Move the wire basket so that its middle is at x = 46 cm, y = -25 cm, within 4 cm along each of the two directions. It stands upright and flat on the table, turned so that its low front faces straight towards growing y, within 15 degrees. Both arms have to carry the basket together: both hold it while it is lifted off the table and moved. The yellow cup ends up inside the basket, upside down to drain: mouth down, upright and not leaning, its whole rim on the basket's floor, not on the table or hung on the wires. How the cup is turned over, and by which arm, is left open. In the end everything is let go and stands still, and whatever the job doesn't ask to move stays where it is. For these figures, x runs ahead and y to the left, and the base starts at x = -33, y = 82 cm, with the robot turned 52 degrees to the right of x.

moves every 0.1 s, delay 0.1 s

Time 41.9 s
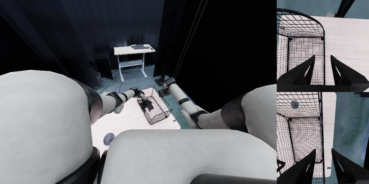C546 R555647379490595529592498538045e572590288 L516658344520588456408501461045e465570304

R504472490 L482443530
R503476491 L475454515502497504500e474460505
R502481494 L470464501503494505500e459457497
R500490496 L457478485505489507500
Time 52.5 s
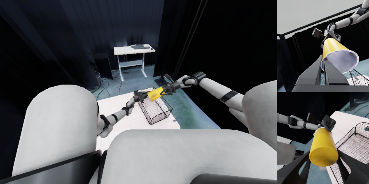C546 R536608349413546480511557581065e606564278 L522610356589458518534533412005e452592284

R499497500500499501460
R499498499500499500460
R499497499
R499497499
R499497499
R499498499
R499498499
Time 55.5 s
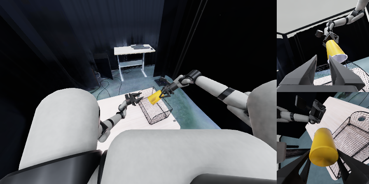C546 R537620349435574484529544585065e604561282 L504618353589458519534532412034e449595279

R499520509509498473490 L496503496e501505493
R499519509509499473490 L497501499e500504494
R500520509509499472490 L503500496
R501520510509499472490 L504500497
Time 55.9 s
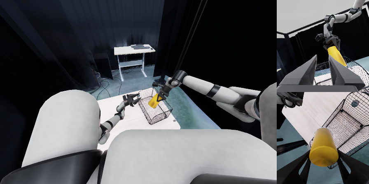C546 R538632351475597493541517590065e595560290 L502618353588458520535533412034e449597277

R500523511508499476490 L503499498
R498525510507499480490 L503500498
R499535506505499487490 L501500498
R498541504503499494490 L501500498
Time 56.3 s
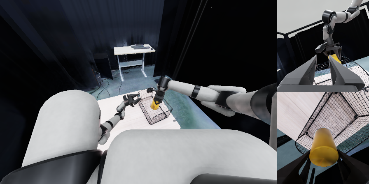C546 R538643354499600500542500591065e586564295 L502618353588458520535533412034e449597277

R500546501
R500546498
R498534500
R498524502
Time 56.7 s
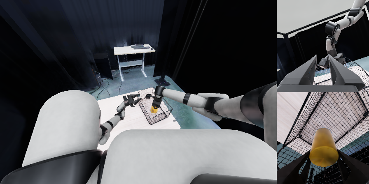C546 R539661353501600500542500591065e580572295 L502619353589458519535533412034e449597277

R499514503
R500507503
R500502503
R500499504
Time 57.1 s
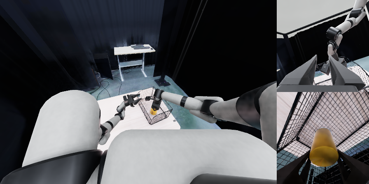C546 R538665354500600500542500591065e578575294 L502619352589458519535533412034e449597277

R501499503
R502499503
R502499503
R501499502
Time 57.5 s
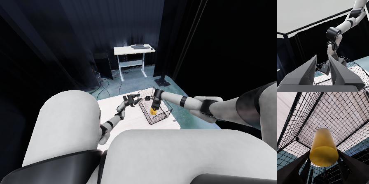C546 R538665354500600501542499591065e578575294 L502619352589458519535533412034e449597277

hold
hold
hold
hold
R500499500500500500522
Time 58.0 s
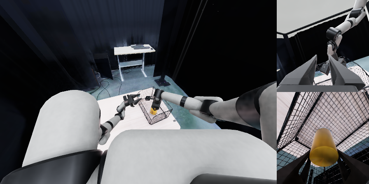C546 R538665354501600501542499591065e578575294 L502619352589458519535533412034e449597277

R500499500500500500522
R500499500500500500519
hold
hold
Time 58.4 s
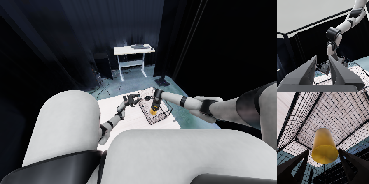C546 R538665354501600501542499591085e578575294 L502619352589458519535533412034e449597277

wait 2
R500491500
R500483500
R499465498
R503452499
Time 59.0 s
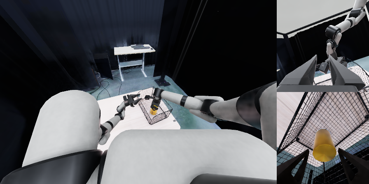C546 R537659355500600503542498591085e580572295 L502619352589458519535533412034e449597277

R503447499
R503448498
R503461497
R503473497
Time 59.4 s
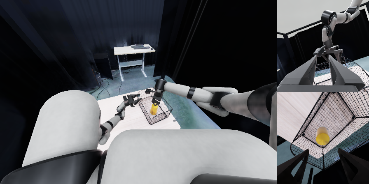C546 R537639356500600504542496591085e585563297 L502619352589458519535533412034e449597277

R503488495
R501497494
R501501494
R501500494
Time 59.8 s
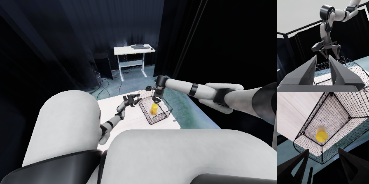C546 R537636356500600504542496591085e586560297 L502619352589458519535533412034e449597277

R500500494
R501500494
R501499497
R500499498
hold
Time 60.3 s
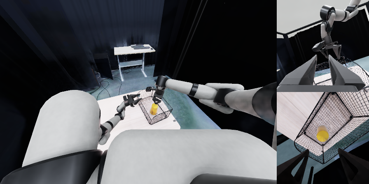C546 R538637355500600502542498591085e586560297 L502619352589458519535533412034e449597277

hold
hold
hold
hold
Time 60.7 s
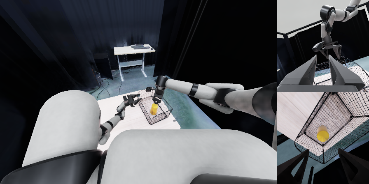C546 R538637355500600502542498591085e586560297 L502619352589458519535533412035e449597277

hold
hold
hold
hold
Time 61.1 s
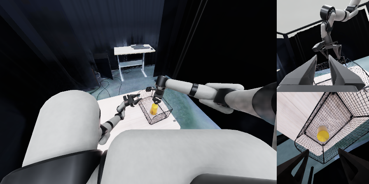C546 R538637355500600502542498591085e586560297 L502619352589458519535533412035e449597277

hold
hold
hold
hold
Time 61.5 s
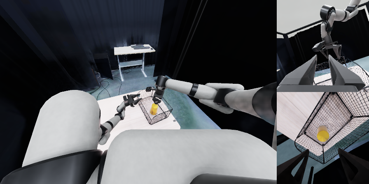C546 R538637355500600502542498591085e586560297 L502619352589458519535533412035e449597277

done
